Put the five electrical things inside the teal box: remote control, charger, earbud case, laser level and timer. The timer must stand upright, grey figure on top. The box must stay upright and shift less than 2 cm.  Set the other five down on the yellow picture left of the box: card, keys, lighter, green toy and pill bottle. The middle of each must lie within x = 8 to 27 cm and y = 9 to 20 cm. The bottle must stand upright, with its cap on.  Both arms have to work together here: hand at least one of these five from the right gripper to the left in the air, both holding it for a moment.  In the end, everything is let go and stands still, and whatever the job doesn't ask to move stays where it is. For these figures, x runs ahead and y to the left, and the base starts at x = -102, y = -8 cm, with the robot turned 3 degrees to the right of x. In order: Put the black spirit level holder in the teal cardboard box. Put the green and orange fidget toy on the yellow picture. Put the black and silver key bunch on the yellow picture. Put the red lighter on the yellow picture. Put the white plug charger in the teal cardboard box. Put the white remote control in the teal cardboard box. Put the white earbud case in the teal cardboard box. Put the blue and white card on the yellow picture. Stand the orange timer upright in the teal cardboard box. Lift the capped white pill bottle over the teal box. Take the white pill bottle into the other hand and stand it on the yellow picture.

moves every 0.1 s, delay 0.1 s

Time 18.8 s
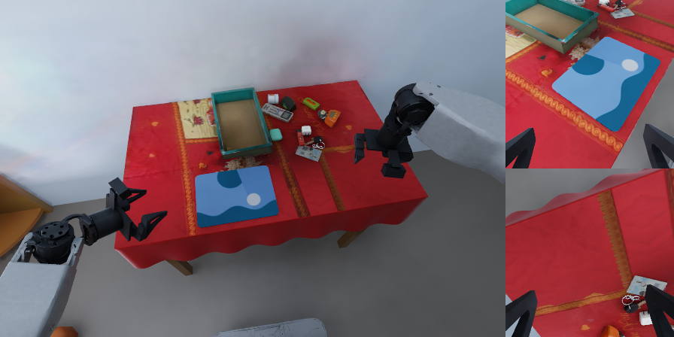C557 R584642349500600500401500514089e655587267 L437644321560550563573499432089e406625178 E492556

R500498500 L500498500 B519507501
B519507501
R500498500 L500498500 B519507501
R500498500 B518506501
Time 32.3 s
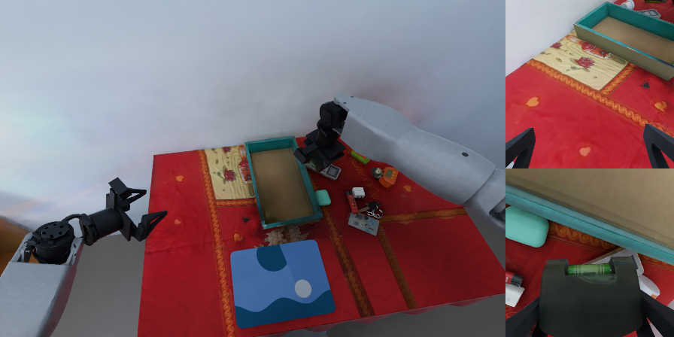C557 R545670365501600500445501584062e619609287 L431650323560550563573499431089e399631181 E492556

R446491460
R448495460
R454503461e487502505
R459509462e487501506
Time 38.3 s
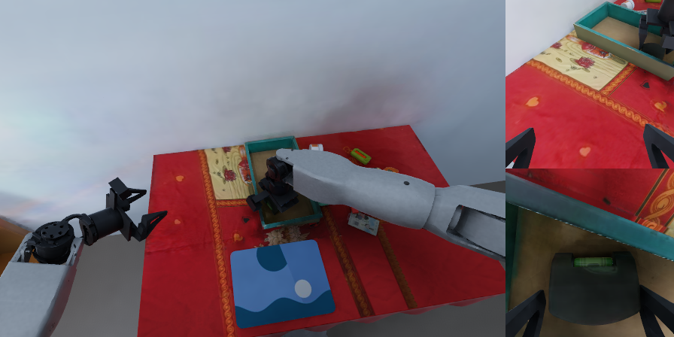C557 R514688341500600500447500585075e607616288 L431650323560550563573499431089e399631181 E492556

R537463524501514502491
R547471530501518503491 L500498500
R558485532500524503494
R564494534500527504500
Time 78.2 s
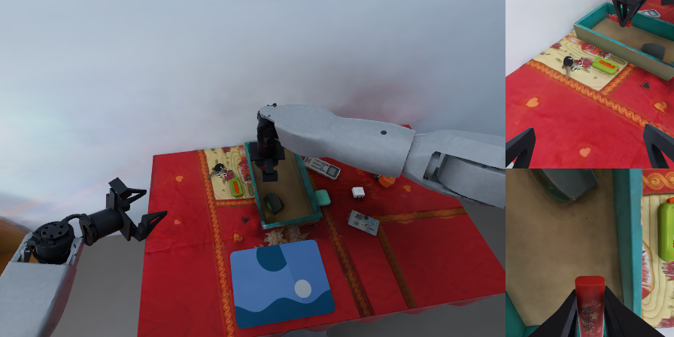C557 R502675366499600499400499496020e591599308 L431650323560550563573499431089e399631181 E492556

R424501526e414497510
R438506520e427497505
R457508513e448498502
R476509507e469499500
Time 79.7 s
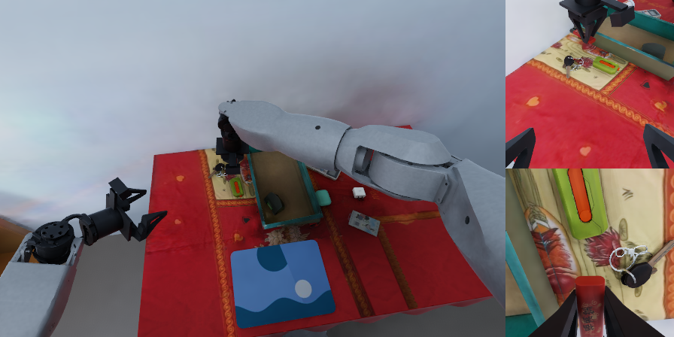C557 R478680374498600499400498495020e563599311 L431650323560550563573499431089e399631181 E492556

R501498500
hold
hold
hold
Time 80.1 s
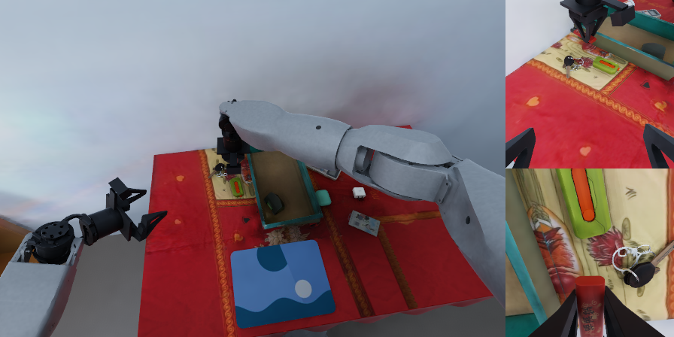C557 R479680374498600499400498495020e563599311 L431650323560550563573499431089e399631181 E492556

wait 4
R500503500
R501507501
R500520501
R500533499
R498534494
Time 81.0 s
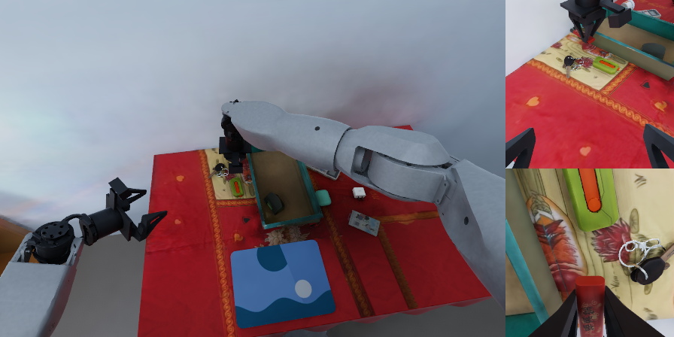C557 R480684377498600501400498496020e562600310 L431650323560550563573499431089e399631181 E492556

R496527492
R495514496
R496505499
R497500500500500500514
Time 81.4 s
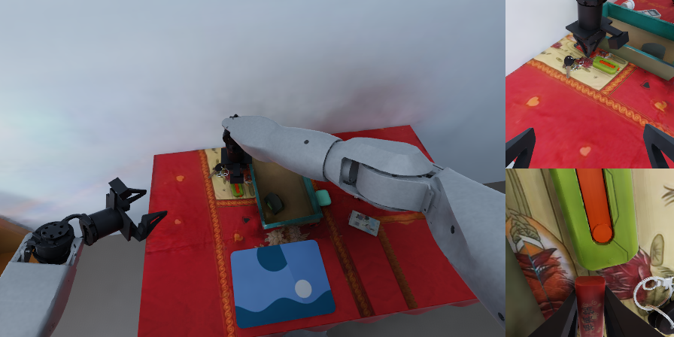C557 R480694374499600499400499496020e558604308 L431650323560550563573499431089e399631181 E492556

R498498499500500500514
R497498499500500500512
R497498499
R497498499
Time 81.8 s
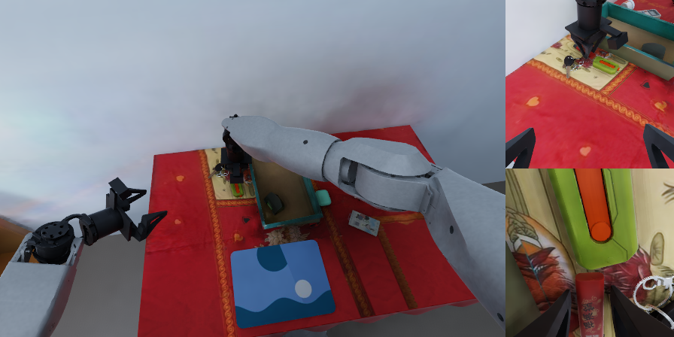C557 R480694375499600499400499496033e558604307 L431650323560550563573499431089e399631181 E492556

R497498499
hold
hold
hold
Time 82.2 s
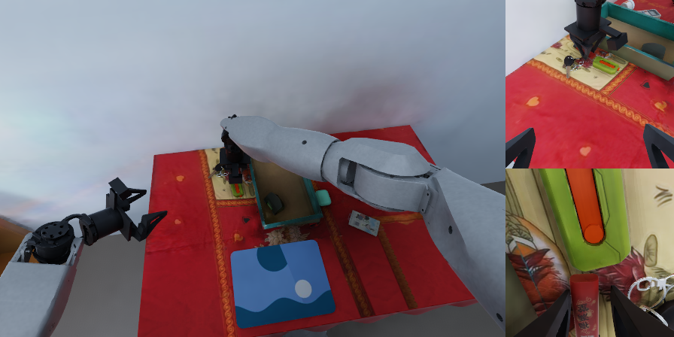C557 R479694374499600499400499496033e557604308 L431650323560550563573499431089e399631181 E492556

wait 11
R500492500
R500485500
R501470502
R501458503
R505453505
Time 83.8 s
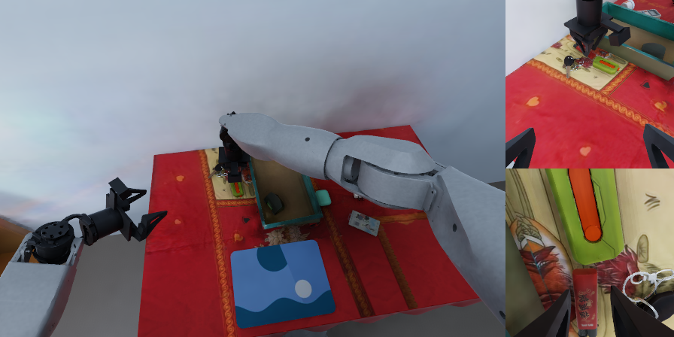C557 R479689373500600499400500495033e560602309 L431650323560550563573499431089e399631181 E492556

R508453505
R524466500501501501529
R537477496501501501529
R560490493500501499517
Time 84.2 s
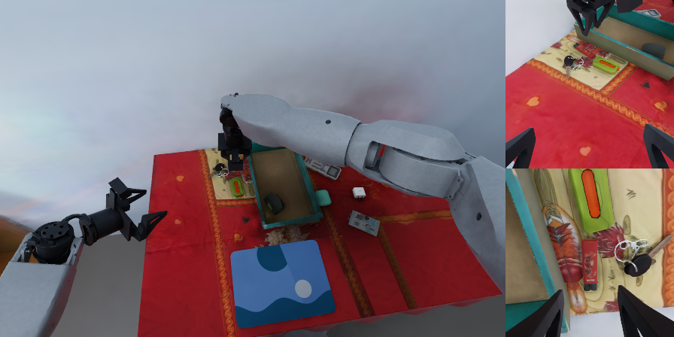C557 R482672373498600500400498495051e570597312 L431650323560550563573499431089e399631181 E492556

R575498490
R582501487500502499500e578491487
R586502483e581490481
R591501479e585488475
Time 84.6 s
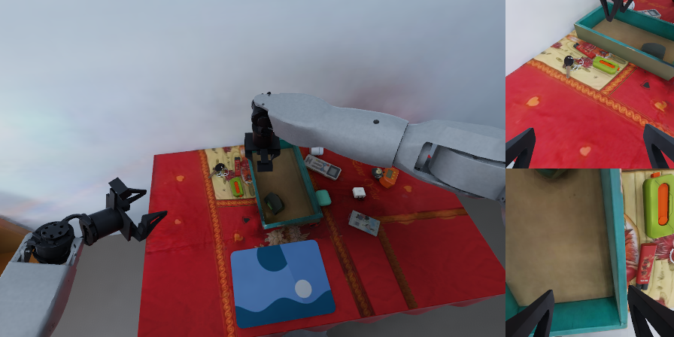C557 R504671370500600501400500496060e592595309 L431650323560550563573499431089e399631181 E492556

R598500478500502500500e588486468
R605501477e589484462
R610501475e589481456
R614501473e589478451
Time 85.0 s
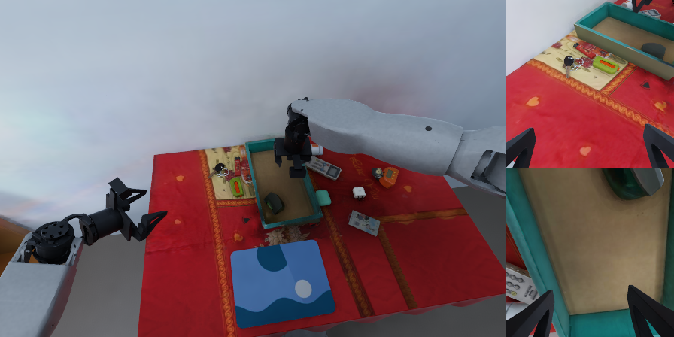C557 R527671365499600501400499497060e613592302 L431650323560550563573499431089e399631181 E492556

R617500472499502500500e587475446
R619501471e584472442
R621501470e580470439
R614506472e571471441
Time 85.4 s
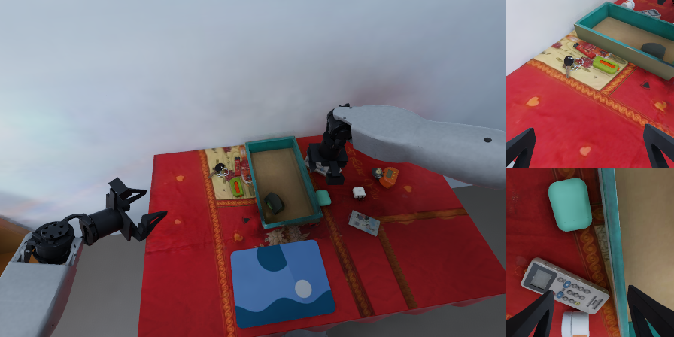C557 R552671359498600501400498498060e632588291 L431650323560550563573499431089e399631181 E492556

R608511472500502499500e561473444
R587519476e545481456
R565525480e529489469
R536522487498502498500
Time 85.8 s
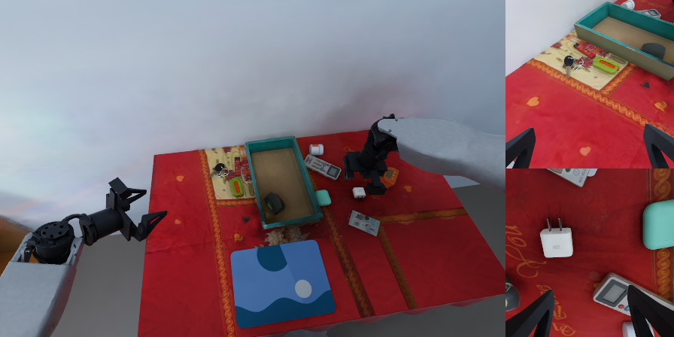C557 R580676353498600502400498499060e647583278 L431650323560550563573499431089e399631181 E492556

R506515495
R492506499
R493503500
R498500499
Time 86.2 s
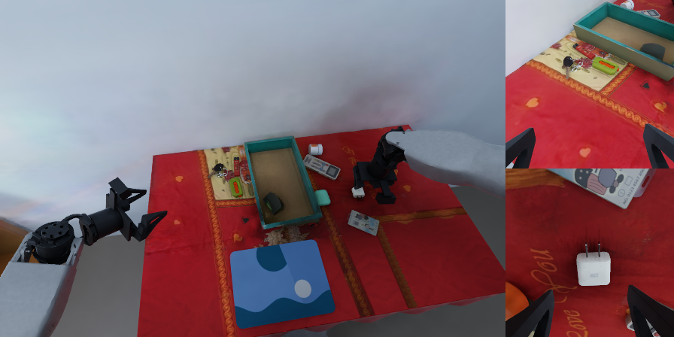C557 R585682350500600500400500500060e649583275 L431650323560550563573499431089e399631181 E492556

hold
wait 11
R500502501
R500506501500499500500
R499515501
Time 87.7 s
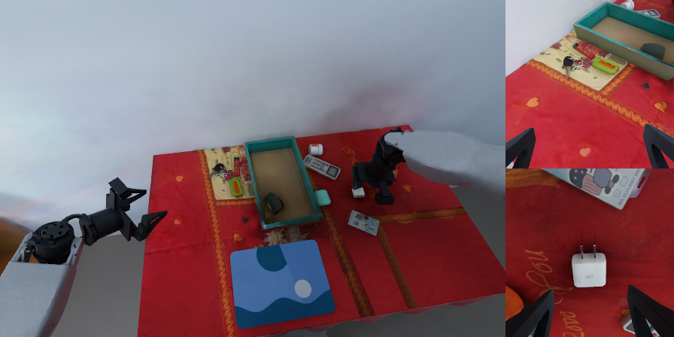C557 R584683350499600500400499499060e649583275 L431650323560550563573499431089e399631181 E492556

R499522502500498500500
R497524499
R496523497
R496514498
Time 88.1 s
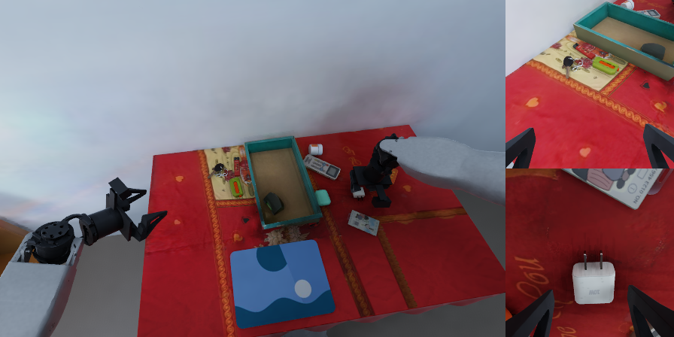C557 R585690351499600501400499498060e647586276 L431650323560550563573499431089e399631181 E492556

R498507500
R497501500500500500460
R498499500500500500460
R498499500500500500473
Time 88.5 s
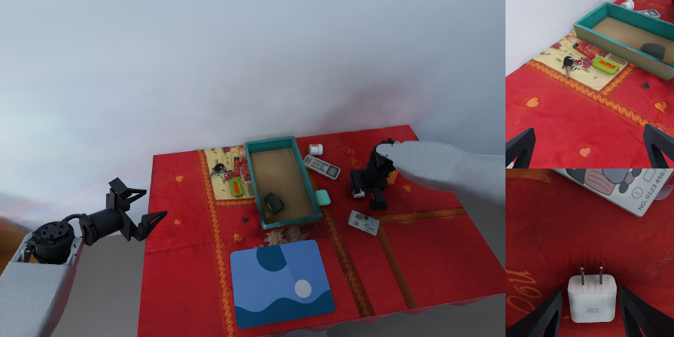C557 R585693351499600500400499498041e646588276 L431650323560550563573499431089e399631181 E492556

R498499500500500500487
R498499499500500500487
R498499499500500500487
R498499500
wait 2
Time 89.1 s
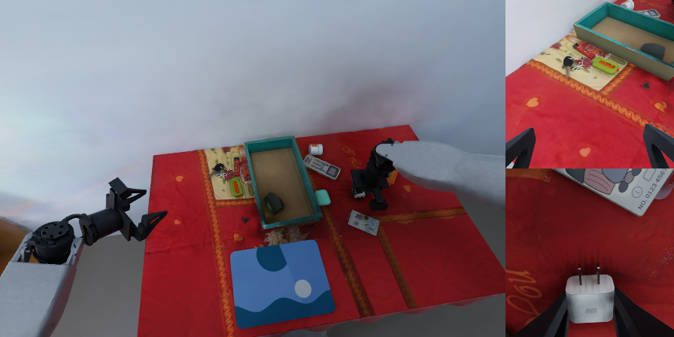C557 R585693351499600501400499498034e646588277 L431650323560550563573499431089e399631181 E492556

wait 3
R499492499
R500486499
R495470500500502500490
R489456501500504500490
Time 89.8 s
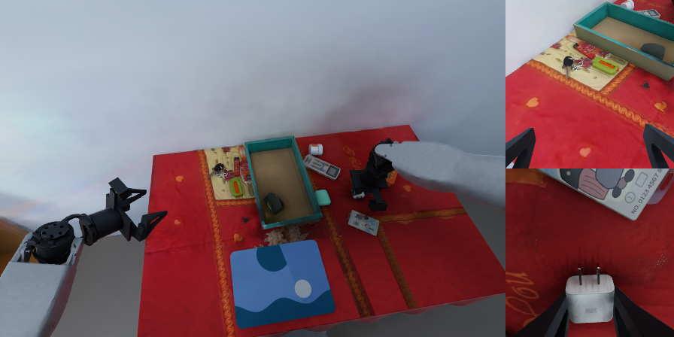C557 R583692349500600499400500498034e646587277 L431650323560550563573499431089e399631181 E492556

R477451504502510500490
R467453505503515500490
R455467498501524501490
R448478495500530501490
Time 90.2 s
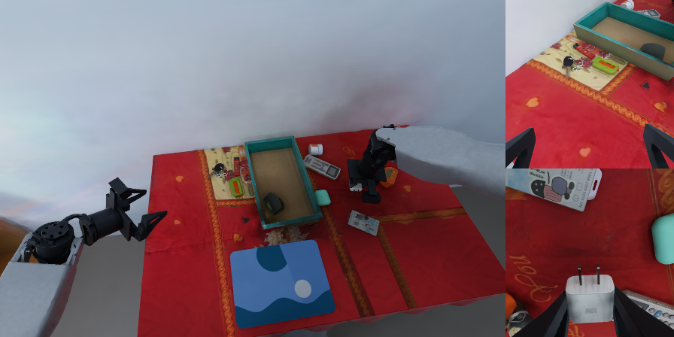C557 R575677349501600500402501518034e646584278 L431650323560550563573499431089e399631181 E492556

R446487495500533501490
R464492496500520501490
R468496494500520501490
R483496497500517500490
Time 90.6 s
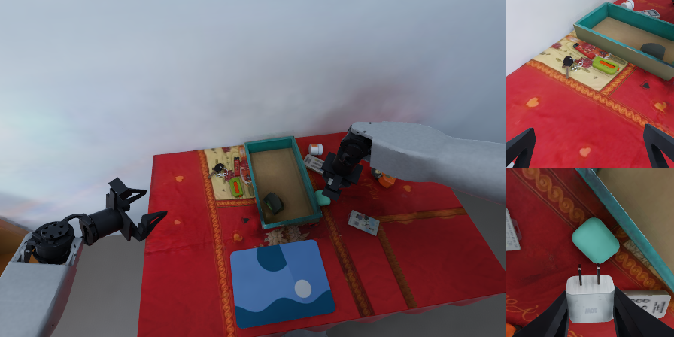C557 R556673348499600501416499554034e639589284 L431650323560550563573499431089e399631181 E492556

R470495496500521500490
R456493495500530500490
R445496494500528501490
R444500491499521501490
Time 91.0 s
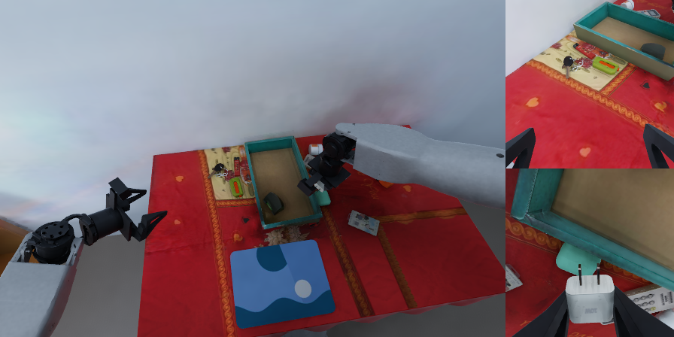C557 R545672347501600502441499580034e633594287 L431650323560550563573499431089e399631181 E492556

R461506493499513501490
R477509497499507501490e481517501
R494510501500503500490e491512497
R502512501
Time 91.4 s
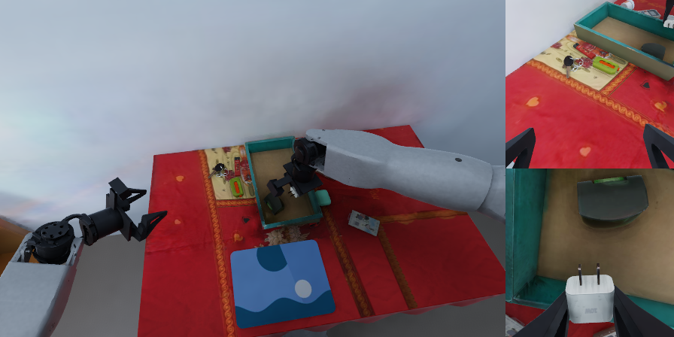C557 R528675343498600500454499589034e622601291 L431650323560550563573499431089e399631181 E492556

R503508500
R503503502
R502499503
R501497503
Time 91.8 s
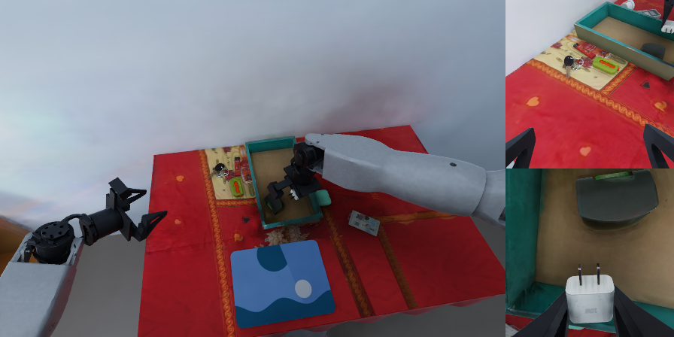C557 R529678343499600500455500590034e622604290 L431650323560550563573499431089e399631181 E492556

R501497503
R502497503
R502497503
R502497502
R501497502
R501498501
R501498501
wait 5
R500503500
R500507500
R500520500
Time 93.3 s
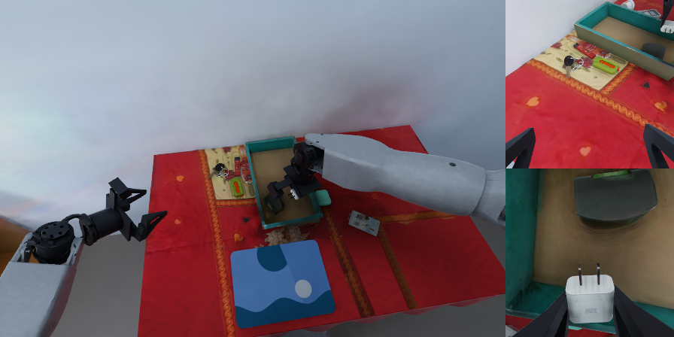C557 R530679344499600500455499589034e621604289 L431650323560550563573499431089e399631181 E492556

R499532499
R498532496
R498526494
R498513497
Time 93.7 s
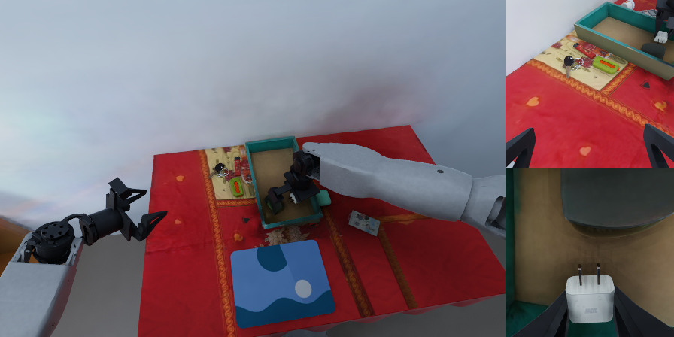C557 R530690344500600500456500590034e619607288 L431650323560550563573499431089e399631181 E492556

R498505499
R498500500500500500514
R499499500500500500514
R498498500500500500512
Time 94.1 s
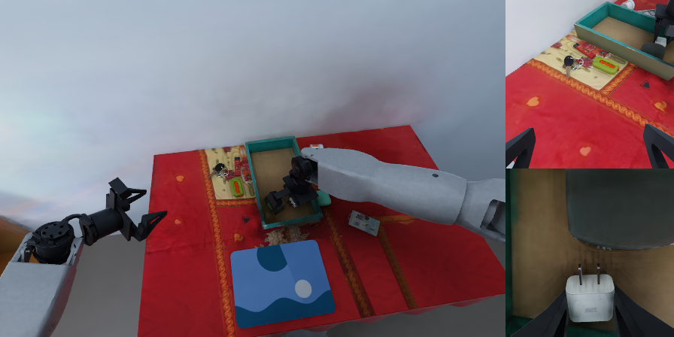C557 R530692343500600500455500589040e618609287 L431650323560550563573499431089e399631181 E492556

R498498500
R499498500
hold
hold
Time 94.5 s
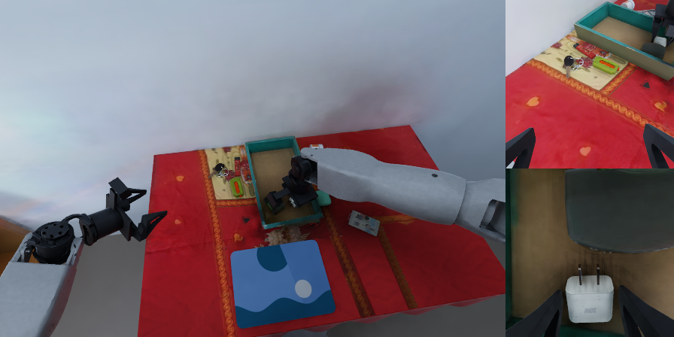C557 R530692343499600500455500589046e618609288 L431650323560550563573499431089e399631181 E492556

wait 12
R500492500
R500485500
R501469502500501500500
R502454505501503501500
R507454514501510505534
R513462519501516507534
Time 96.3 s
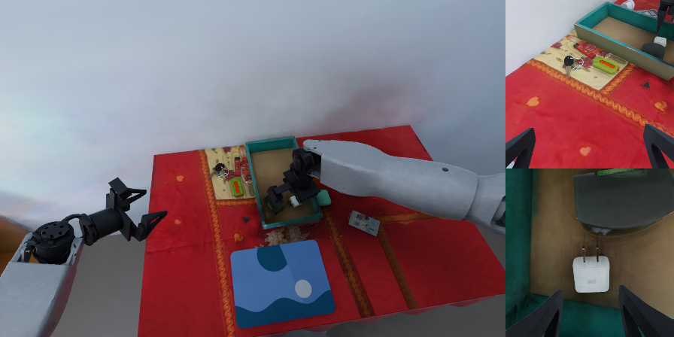C557 R529681344498600500458500591052e621606288 L431650323560550563573499431089e399631181 E492556

R524481524501526510522
R530495526500533513505
R536507524497535514500
R538511525497535514500e511525463
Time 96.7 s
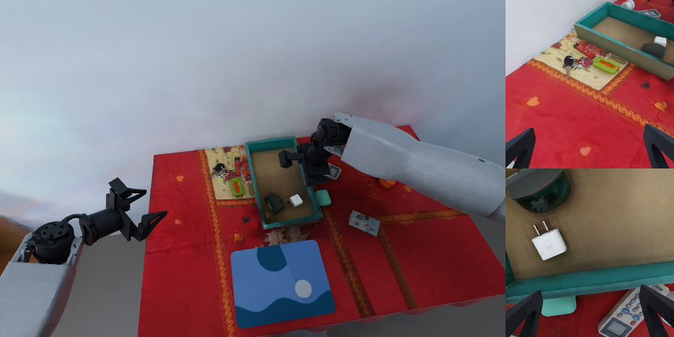C557 R536670357481598507495492600080e627606282 L431650323560550563573499431089e399631181 E492556

R538510528498534514500e504527465
R538508534498535515500e499527468
R537511534498530513500e494523477
R537517532498524510500e492518485
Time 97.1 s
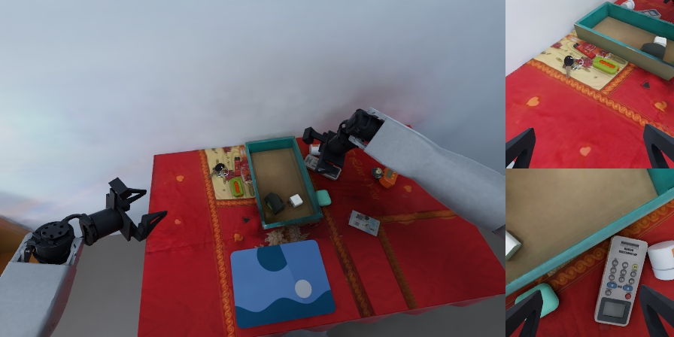C557 R550670370469593518537495593080e629613272 L431650323560550563573499431089e399631181 E492556

R522523515497512505500
R506522504498504502500
R496515500
R495512500
